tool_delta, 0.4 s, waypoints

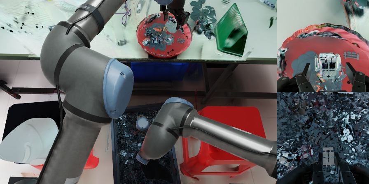R 11 1407 306, 1 100 0, 100 -1 9, 24. L 142 668 651, 3 100 4, 70 1 -71, 68. Camera 1463, -1 91 42, 100 1 0

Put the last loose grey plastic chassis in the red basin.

R501499499501500500477 L501500466500500500501
